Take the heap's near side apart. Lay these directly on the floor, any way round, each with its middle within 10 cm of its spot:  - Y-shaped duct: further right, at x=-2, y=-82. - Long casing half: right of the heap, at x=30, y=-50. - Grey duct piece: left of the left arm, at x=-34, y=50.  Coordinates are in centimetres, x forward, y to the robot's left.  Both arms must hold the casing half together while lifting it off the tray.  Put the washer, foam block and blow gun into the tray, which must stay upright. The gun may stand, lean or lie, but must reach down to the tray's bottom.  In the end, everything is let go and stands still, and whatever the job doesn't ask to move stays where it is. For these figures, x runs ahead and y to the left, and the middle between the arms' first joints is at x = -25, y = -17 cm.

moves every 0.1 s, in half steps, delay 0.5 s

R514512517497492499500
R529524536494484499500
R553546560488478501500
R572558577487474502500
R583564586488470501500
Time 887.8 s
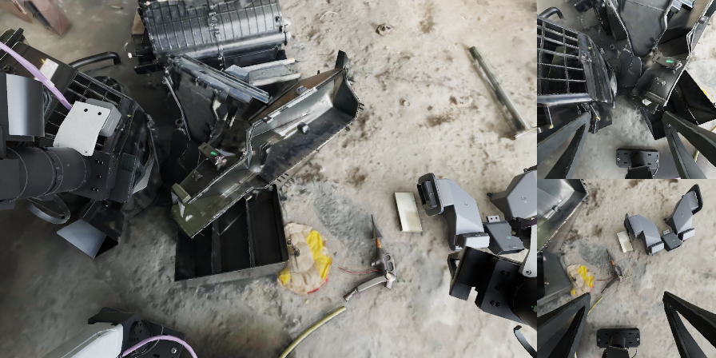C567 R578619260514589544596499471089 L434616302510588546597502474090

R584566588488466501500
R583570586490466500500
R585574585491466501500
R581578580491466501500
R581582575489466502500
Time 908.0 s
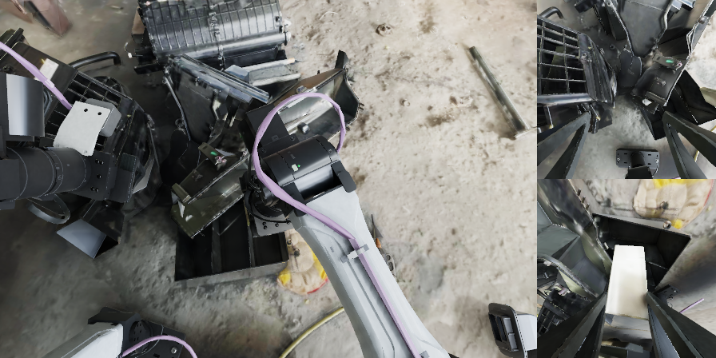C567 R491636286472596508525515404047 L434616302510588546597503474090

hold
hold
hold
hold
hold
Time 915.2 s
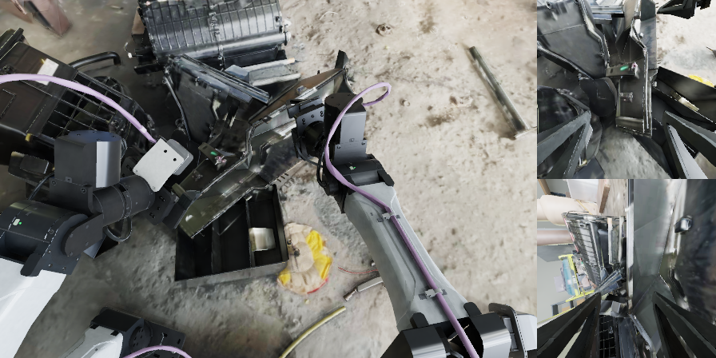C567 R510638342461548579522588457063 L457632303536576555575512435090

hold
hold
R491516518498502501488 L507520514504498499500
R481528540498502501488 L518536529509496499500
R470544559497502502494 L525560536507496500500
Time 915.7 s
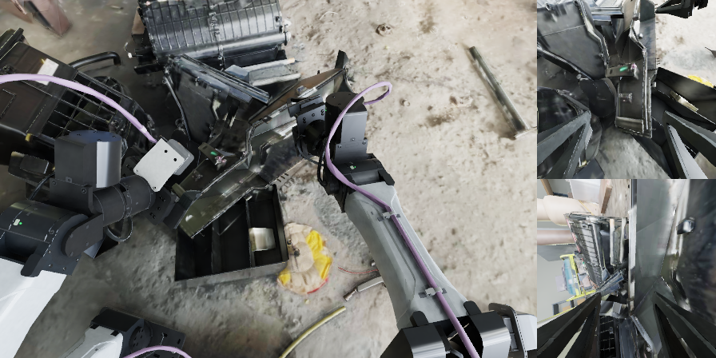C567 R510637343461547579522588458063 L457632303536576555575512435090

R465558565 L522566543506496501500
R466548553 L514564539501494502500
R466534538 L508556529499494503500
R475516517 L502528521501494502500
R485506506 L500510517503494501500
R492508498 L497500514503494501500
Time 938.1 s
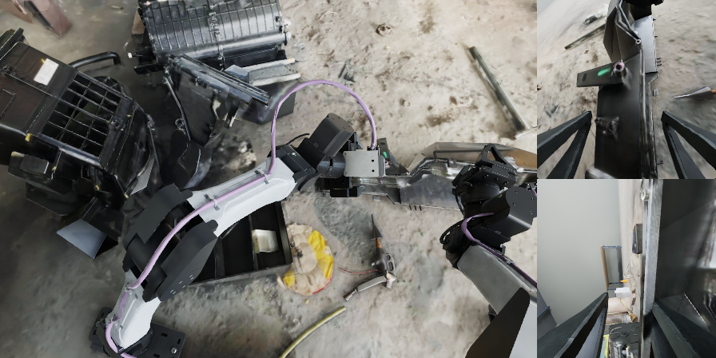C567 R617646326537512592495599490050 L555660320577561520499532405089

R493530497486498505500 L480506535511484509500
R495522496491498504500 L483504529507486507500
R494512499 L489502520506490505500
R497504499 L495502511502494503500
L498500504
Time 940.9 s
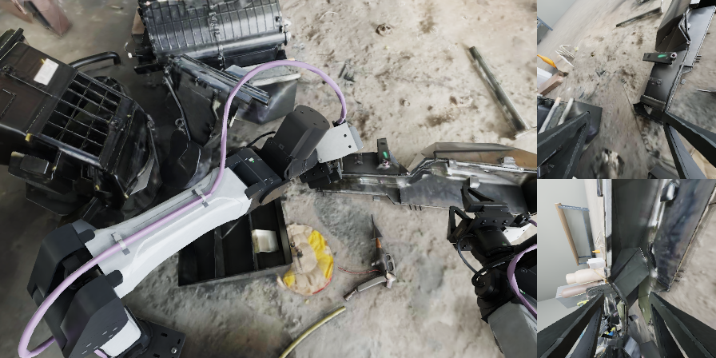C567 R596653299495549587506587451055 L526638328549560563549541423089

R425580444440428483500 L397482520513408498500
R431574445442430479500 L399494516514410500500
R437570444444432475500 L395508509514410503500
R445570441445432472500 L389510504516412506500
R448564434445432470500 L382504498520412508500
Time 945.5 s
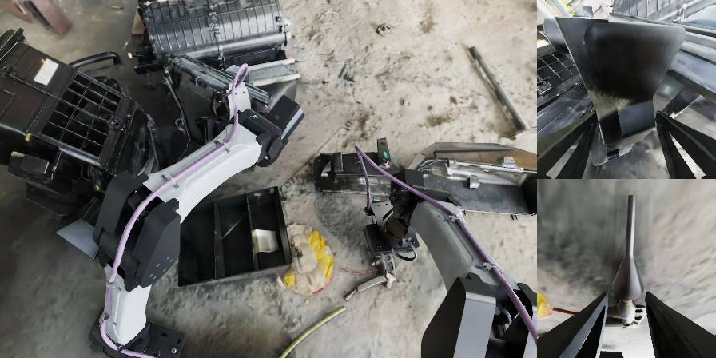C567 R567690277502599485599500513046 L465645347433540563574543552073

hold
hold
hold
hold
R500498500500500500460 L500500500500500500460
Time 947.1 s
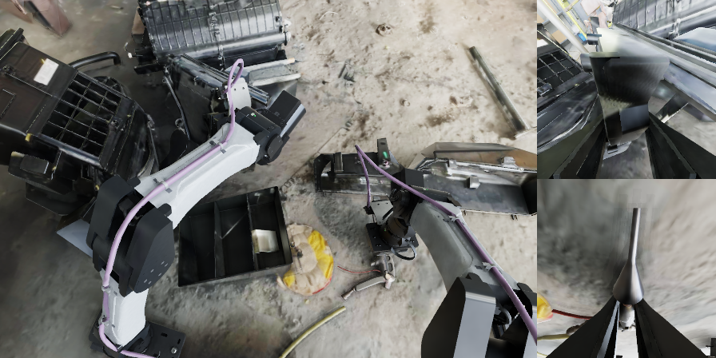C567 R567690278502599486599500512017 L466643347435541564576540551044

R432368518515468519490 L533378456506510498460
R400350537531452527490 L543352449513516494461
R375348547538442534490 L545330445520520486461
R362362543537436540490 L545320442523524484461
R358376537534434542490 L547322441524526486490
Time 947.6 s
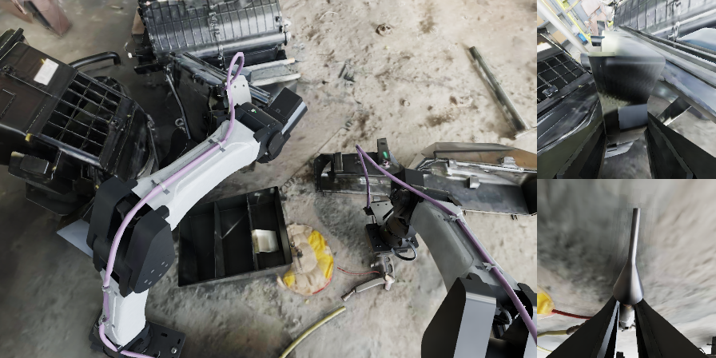C567 R566688277499599483599503512017 L468638345436543564577541549040

R355384532533434545490 L536330439525526490490
R349382528534434547490 L522338436524524493490
R344382524534434549490 L480346429524514496490
R341384522533436552490 L445344424525506497490
R338394519528436556490 L402356421524494500490
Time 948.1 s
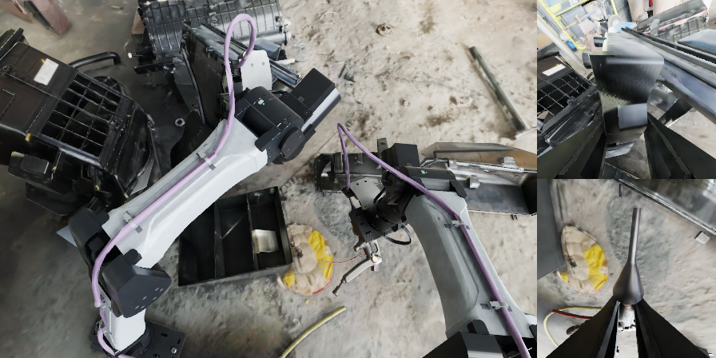C567 R545666287483599500588515544017 L481609336452541577588527540040

R338408514525436558490 L374364422525486505490
R338420512524436559490 L354384425522478507490
R339422509523436562490 L346400431520474508490
R341428505522438565490 L343420438516472509490
R345436500522438567490 L339432443513468508490
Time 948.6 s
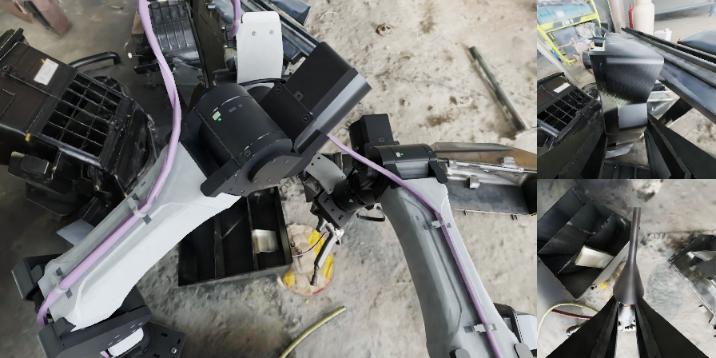C567 R517648294456590506559523578017 L482582323467535588594516529040

R357450494518444565490 L341448442510468510490
R368460491516448562490 L347462443505470511490
R397466491512460553490 L351480442502474511490
R418468491511468544490 L354490443498476508490
R450462488508480533490 L366508446496482505490
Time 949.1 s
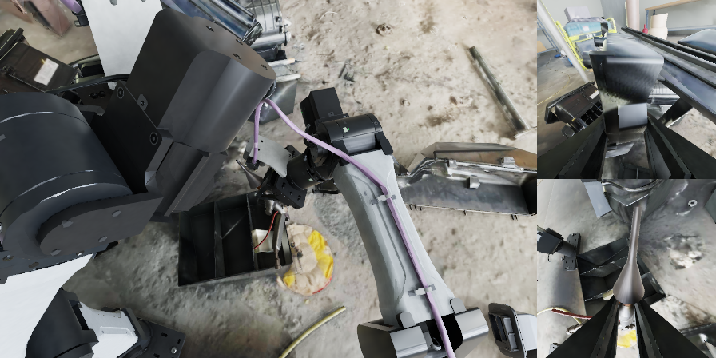C567 R488640298431572494518525595017 L455562309458526587591511540040

R469458490507488524490 L382518455496490501490
R480454489506492520490 L397542464492498503490
R482456491505494518490 L409550473489504502490
R482456491505494518490 L418562479491508504490
R482458491504494517490 L423564487491512504490
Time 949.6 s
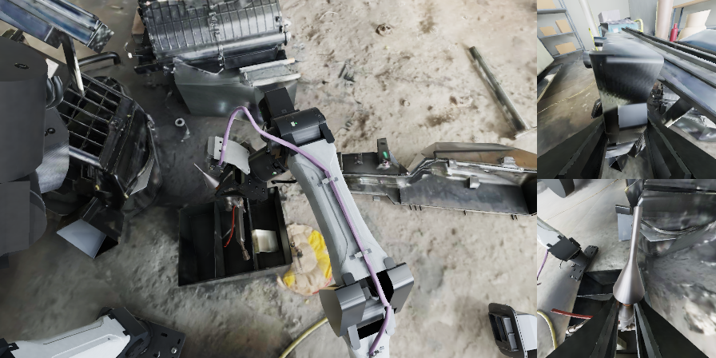C567 R470642299420556480491522597017 L418559293439525575579517559040

R482458491504494517490 L425572493490516507490
R482460491504494517490 L426570498491518511490
R484468491503496515490 L421570501489522515490
R487480492501496512490 L417566499489522522490
R492484496501498509490 L406558494486524529490
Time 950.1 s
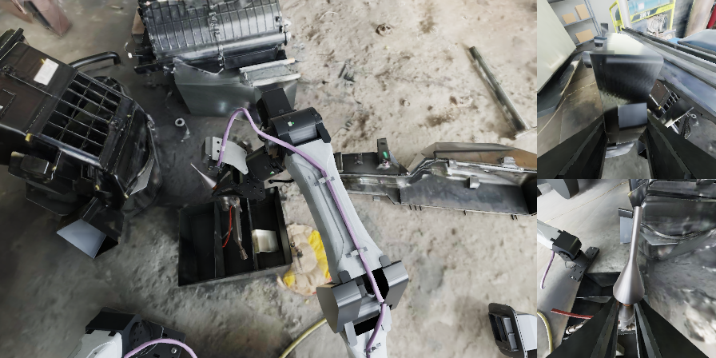C567 R470642299420556479490522597017 L393575277429535561570525567040

R496486498 L401556490483524536490
R500490500 L396552489479528544490
R502492499 L391550485476528550490
R502490499 L386550486472530555490
R502488499 L382548484470532562490
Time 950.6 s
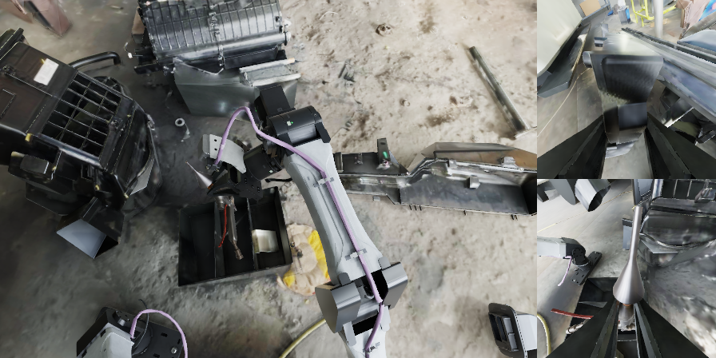C567 R468638298416550478487520597017 L373601263425550543563534570040

R502484499 L384548483467536569490
R503484498 L384548480466538574490
R503488498 L397542481470540576490
R502496499 L407542484472540575490
R501504502 L430536490482534558490
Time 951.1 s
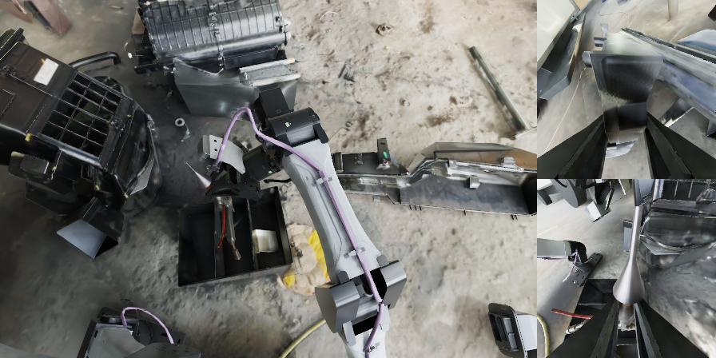C567 R467639298416549478486521597017 L355626254425554538565550557040

R501508502 L448532495489526544490
R501508502 L466492504496522539490
R501508502 L478466510499518537490
R501508502 L487454513501516533490
R501508502 L491458516502514528490
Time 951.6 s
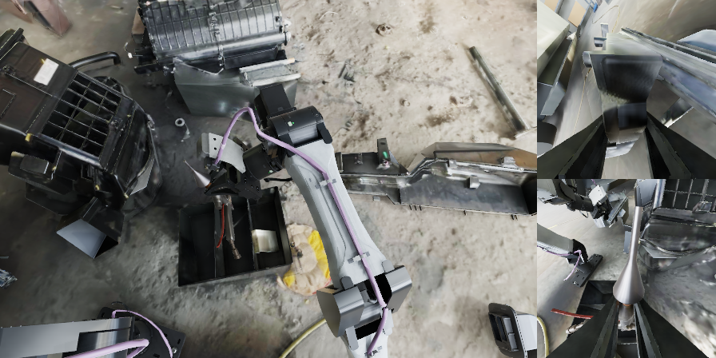C567 R468636298415549479486518597017 L339654245423549541563568538040

R501508502 L496468512502512521490
R501508502 L498474511502510518490
R501508502 L497476509503508515490
R501508502 L496478508502506513490
R501508502 L495480503501504512490
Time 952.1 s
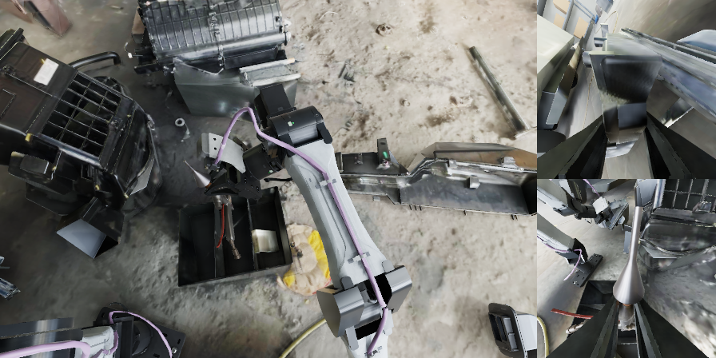C567 R468636298415549479486518597017 L335656244421543543558575532040

R501508502 L496486501500502507490
R501508502 L497494499
R501508502
R500508500
R500508500
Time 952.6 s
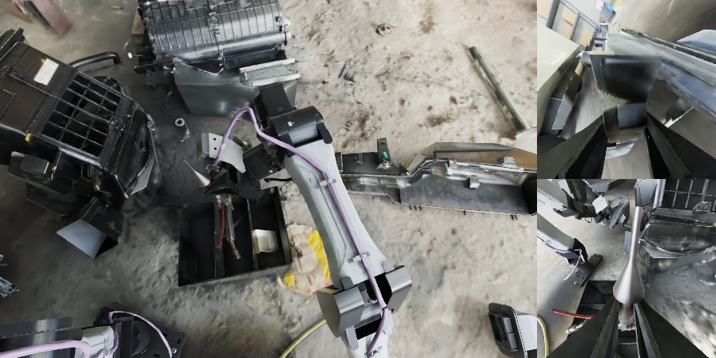C567 R468636298415549479486518597017 L335653246420537548555578531040

R500506500
hold
hold
hold
R495524506511494505490 L496508498499498503490
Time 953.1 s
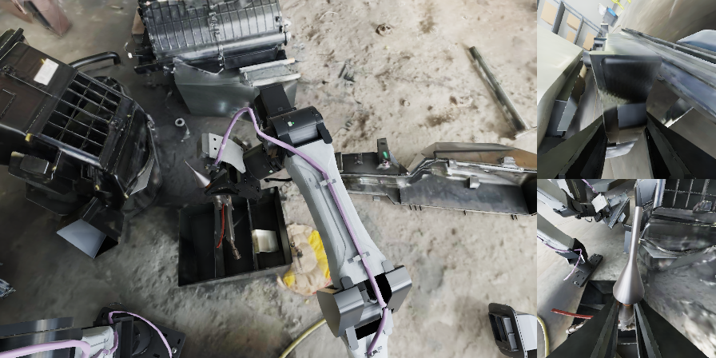C567 R468637298416549478486519597017 L335652246420536548553579531040

R490546507518488509490 L494512499499498506490
R491572504520488511490 L494526499
R490570500521488512490 L497534499
R490562500521490512490 L496532498
R488544503523490516490 L496524498499498503490
R488532503522492514490 L495516496
R488532501516494513490 L495512496
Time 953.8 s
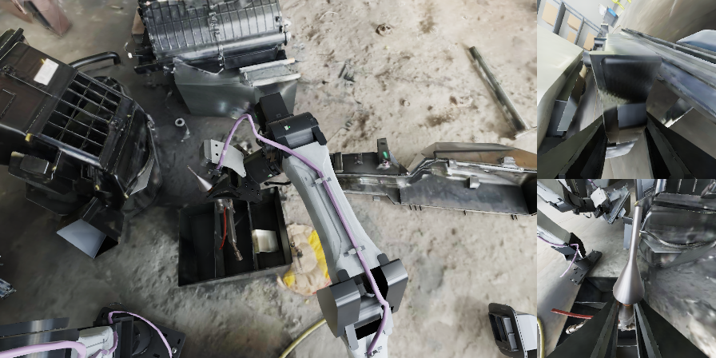C567 R468647298417550476484520597017 L335654246420535548553579531040

R491526497510496510490 L499518498
R491518494506496508490 L502524499500498500490
R491502497504496509490 L502516499
R491494497504496509490 L499506498
R489494495503496508490
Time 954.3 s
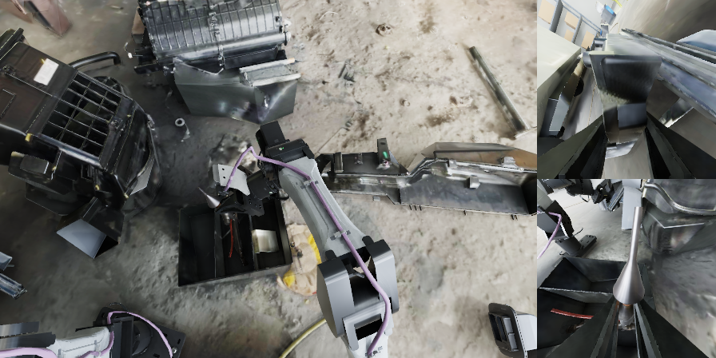C567 R468666296417550474480517597017 L335661246420536548554579531040

R491496494503496508490
R491496494503496508490 L499504498
R491496494503496508490 L499504498
R492496496503496505490 L501504497
R493496497503498505490
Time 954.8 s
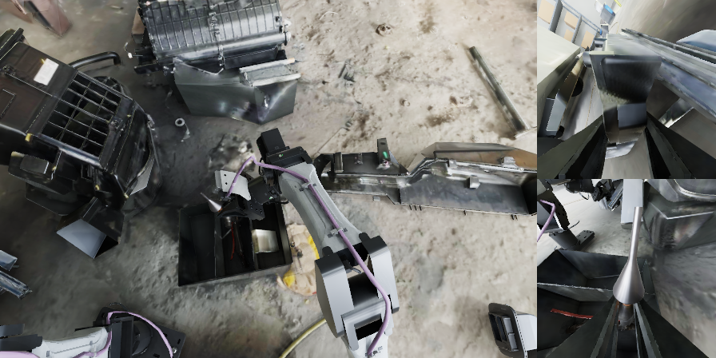C567 R468669296417549474480516597017 L335663246420536548554579531040

R493496497
R496496498
R496496498
R499496498
R499496498
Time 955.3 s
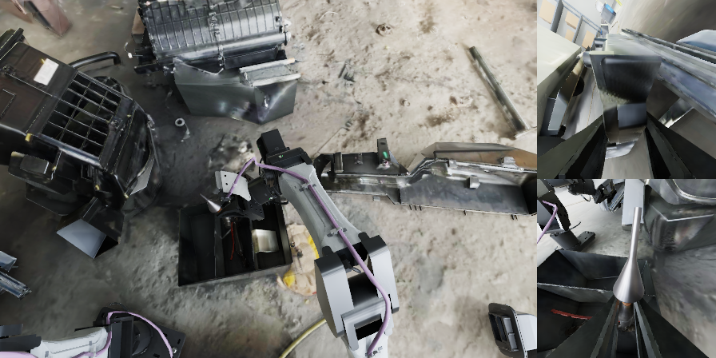C567 R468668296416547474479515597017 L335664246419536547553579531040

R499496498
R497496499
hold
R501496502
R508496504
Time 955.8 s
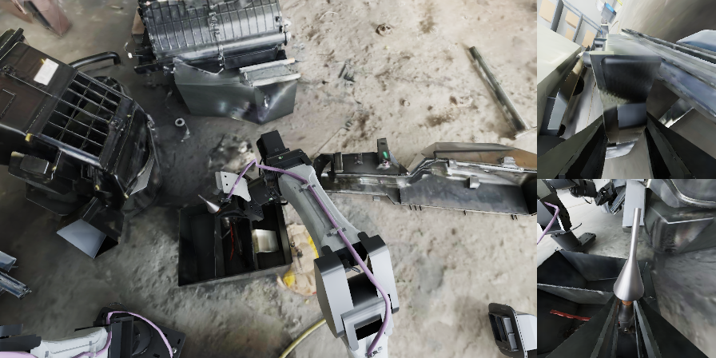C567 R467668295415546474478515597017 L335664245419536547553579531040

R512496507
R512496507498502497521 L500500500500500500533
R508496504498502497521 L500500500500500500533
R507496503499500498518 L500500500500500500529
R505500504 L503510501501500494500
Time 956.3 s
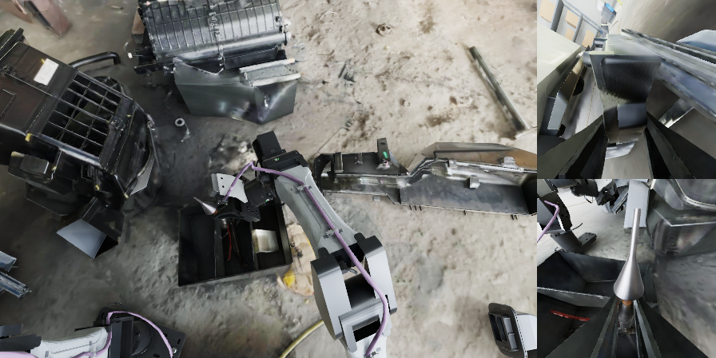C567 R465668295415546473477513596017 L335664245419536547553579531040

R505502504 L506512501502500492500
R503504505 L506512501502500492500
R503506505 L506512501502500492500
R502506503 L503508501
R501508502 L503504501
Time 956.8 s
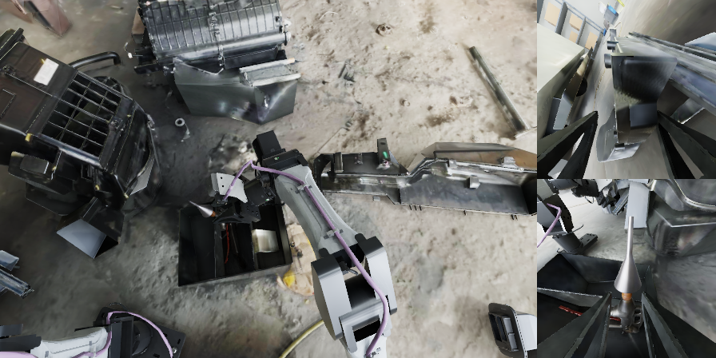C567 R466667294416546473477515596037 L334662245418533547550581531071

R500508500
R500508500
R500508500 L497496499
R500508500 L497494499
R500508500 L497494499
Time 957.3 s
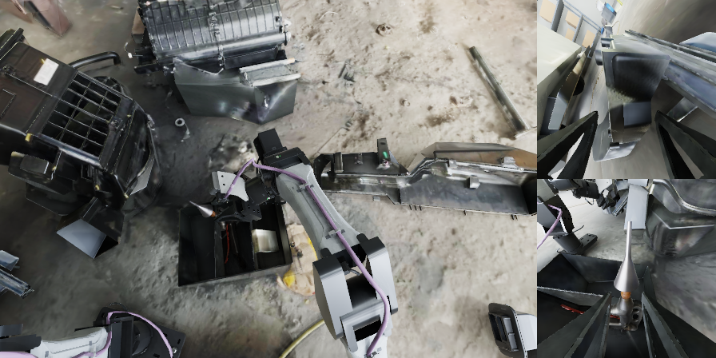C567 R466667295415546473477513596037 L335664246420536547554578531071

R500508500 L497494499
R500508500 L497494499
R500508500 L497494499
R500508500 L497494499
R500508500 L497496499
R500508500
R501510497
R501508497
R501508497
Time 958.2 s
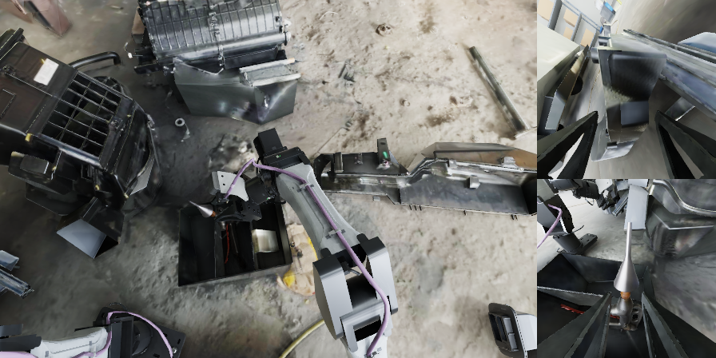C567 R466666295415546473477513596037 L335664246420536547554578532071

R499506498
R499506498
R499504498
hold
hold
hold
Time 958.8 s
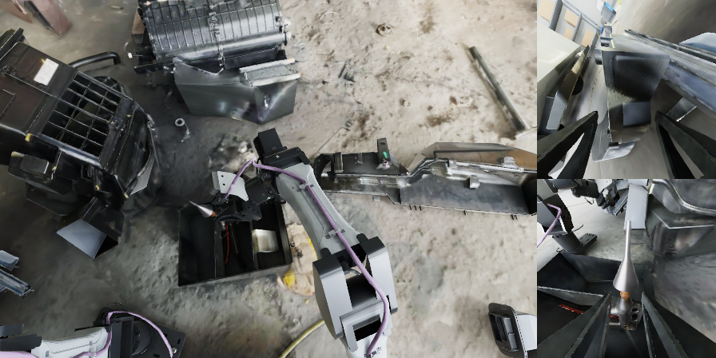C567 R466667295415546473477513596037 L335664245420536547554578532071

R523488501499504496500 L534506496502504489500
R547474504498506494500 L566510491501506477500
R588456515500522486500 L614500485502502467500
R618434523504536478500 L650500485501498456500
R632418516507552471500 L670512504499488445500
R627406512512564468500 L674526521496480435500
R614422497510568464500 L661542540495470429500
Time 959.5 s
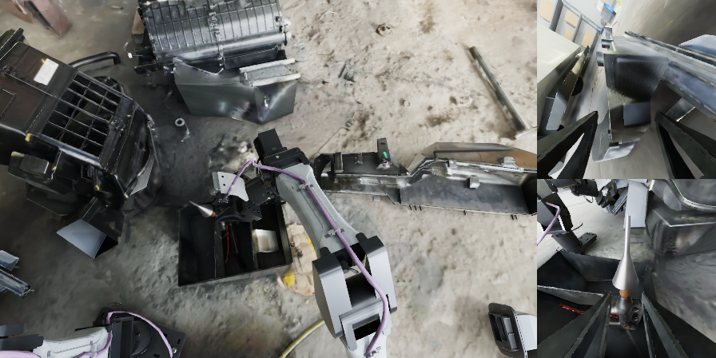C567 R468668295416547473478515596037 L337661245420536548554578532071

R605444494504570463500 L643546542492460428500
R598466491498572462500 L628536548495456436500
R597478487493574461500 L616530539496448445500
R600476483491576462500 L611518538497450453500
R600470480490576464500 L603502536498450462500
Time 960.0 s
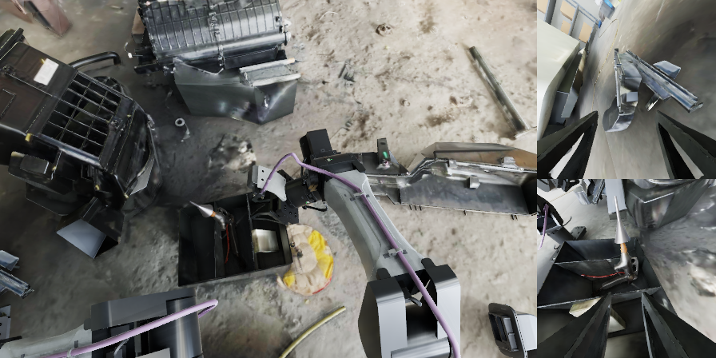C567 R493660295422562497512519597037 L362648246421545542559575532071

R598464474489576466500 L596496538499452467500
R597464465487576467500 L595494544498454472500
R595464452483578468500 L598488547500458476500
R594460443481580469500 L601482552502464479500
R587446433484582470500 L605476561509468482500
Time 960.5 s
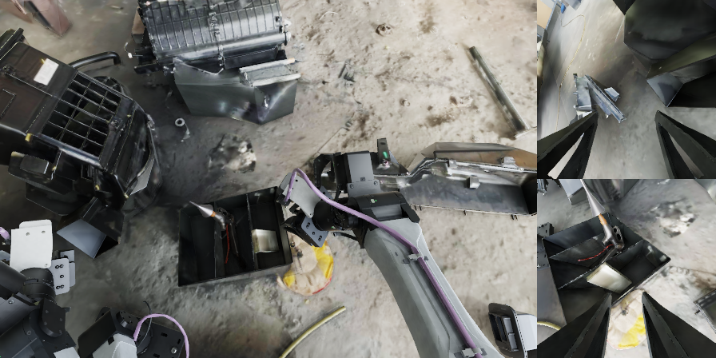C567 R511657288444580520555519581037 L391646272442568546582551527071

R582436422487582470500 L608476569510472483500
R569426421492576474500 L603484590516476484500
R558418426497568478500 L594496608521480485500
R539424447503552483500 L572518626528482488500
R528436464507538488500 L560530641535486491500
